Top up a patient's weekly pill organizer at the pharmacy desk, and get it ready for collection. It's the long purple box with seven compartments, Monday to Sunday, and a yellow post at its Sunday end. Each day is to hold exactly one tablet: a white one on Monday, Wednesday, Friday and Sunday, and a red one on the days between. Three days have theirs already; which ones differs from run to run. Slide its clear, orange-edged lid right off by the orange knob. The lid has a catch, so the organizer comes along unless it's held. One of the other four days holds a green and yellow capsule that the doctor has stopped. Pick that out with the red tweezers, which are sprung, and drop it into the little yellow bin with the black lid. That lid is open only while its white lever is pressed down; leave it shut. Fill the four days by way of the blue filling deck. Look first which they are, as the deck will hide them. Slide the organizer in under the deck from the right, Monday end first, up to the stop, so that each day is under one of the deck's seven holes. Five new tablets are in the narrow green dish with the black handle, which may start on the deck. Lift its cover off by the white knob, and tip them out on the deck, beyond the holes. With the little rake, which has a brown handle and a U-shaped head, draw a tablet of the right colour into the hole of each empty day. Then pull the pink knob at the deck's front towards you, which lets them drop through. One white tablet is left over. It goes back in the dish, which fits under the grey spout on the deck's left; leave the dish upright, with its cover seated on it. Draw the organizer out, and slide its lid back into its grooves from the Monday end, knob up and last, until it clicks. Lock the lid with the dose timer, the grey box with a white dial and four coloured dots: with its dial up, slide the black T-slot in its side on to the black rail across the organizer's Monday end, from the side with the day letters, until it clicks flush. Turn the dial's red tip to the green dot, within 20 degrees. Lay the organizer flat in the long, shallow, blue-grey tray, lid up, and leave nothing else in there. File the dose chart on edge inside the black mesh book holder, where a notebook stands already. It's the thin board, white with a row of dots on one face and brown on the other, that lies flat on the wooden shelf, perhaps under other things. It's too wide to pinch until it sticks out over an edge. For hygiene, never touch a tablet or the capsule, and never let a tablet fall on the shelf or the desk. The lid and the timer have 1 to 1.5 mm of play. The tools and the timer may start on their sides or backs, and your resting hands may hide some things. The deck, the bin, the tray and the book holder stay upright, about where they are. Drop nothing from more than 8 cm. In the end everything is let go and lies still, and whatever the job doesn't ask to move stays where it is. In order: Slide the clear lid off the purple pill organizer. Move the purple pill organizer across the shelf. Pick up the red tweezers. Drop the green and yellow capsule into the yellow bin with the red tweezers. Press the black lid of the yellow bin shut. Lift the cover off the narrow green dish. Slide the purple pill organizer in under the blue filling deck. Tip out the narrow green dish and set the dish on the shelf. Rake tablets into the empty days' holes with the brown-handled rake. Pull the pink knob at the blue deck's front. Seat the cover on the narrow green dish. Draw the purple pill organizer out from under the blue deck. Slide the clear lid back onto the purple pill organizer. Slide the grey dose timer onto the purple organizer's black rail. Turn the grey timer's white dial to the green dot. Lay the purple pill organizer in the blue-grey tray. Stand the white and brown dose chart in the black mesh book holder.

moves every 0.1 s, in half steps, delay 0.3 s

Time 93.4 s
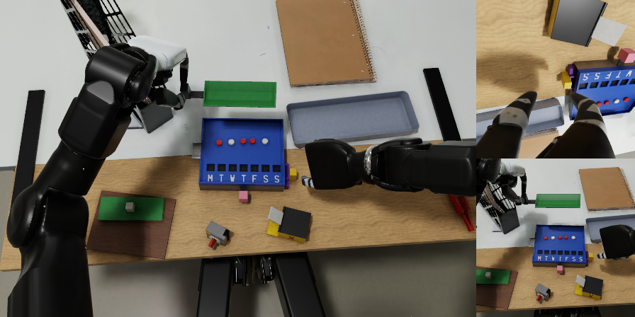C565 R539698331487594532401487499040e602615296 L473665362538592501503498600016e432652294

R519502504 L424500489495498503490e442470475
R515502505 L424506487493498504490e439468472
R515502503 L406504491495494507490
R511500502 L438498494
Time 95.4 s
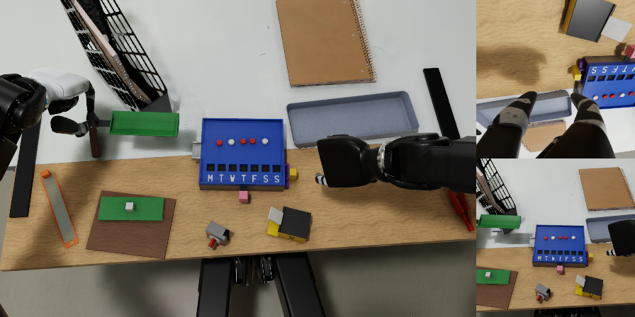C565 R543692331491594533400491500040e605609293 L429685355533594494502506600016e402645278

R495496503 L500566492
R492496502 L502566491
L501570496
L503570495
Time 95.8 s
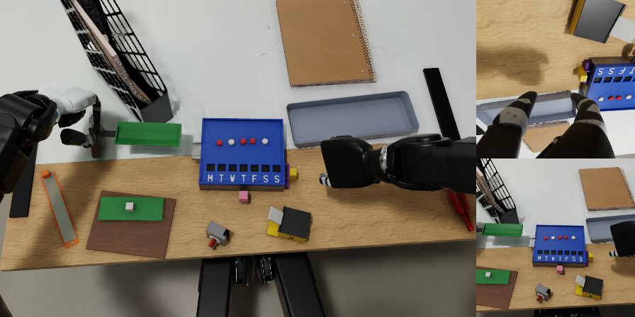C565 R545693331493594534400493500040e605608293 L429696355534594494501506600016e403650277

L502568491
L503542493
L509532494
L514530497
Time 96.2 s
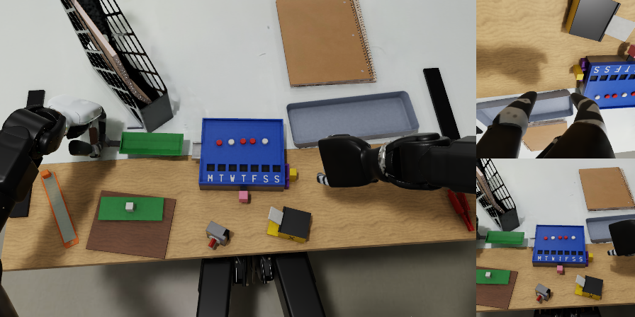C565 R544692331492594534400492499040e605608293 L429707356534594494501506600016e404655277

L516530499
L512528498
L510520498
L514514497
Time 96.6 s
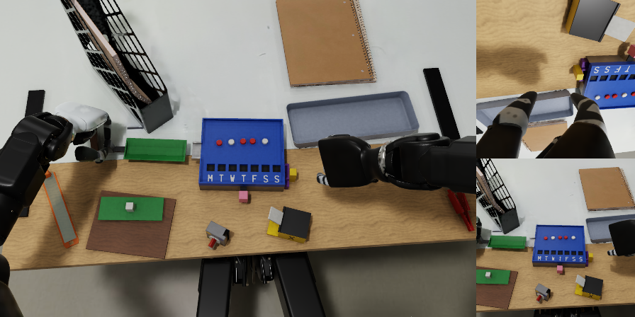C565 R544692331492594534400492500040e605608293 L431711355534594493502506600016e406658277

L516512497
L518512496
L516512497
L509512496498500500524
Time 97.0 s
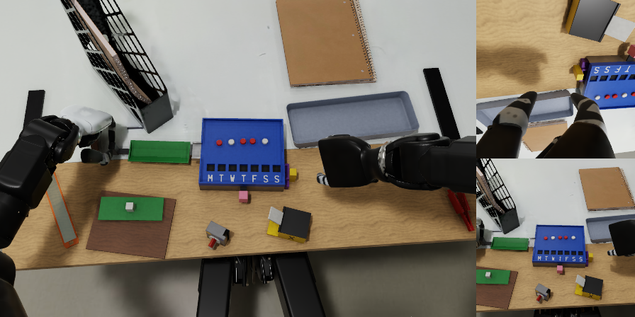C565 R544692331492594534400492500040e604608293 L432714355534594494501507600016e407659277

L503510495498500500524
L499510496498498500514
L499510496498498502505
L499510496
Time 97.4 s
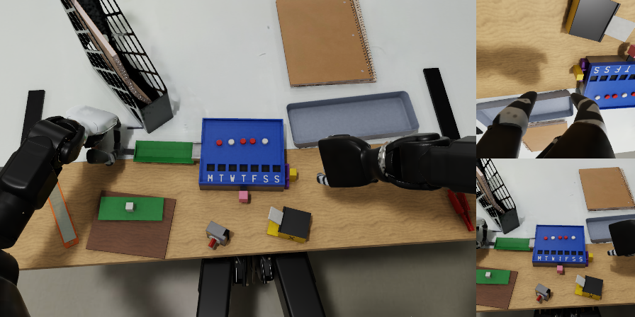C565 R544692331492594534400492500039e604608293 L435714355534594494501506600022e408660277

L501510496
L501508496
L500504498
Le498492502
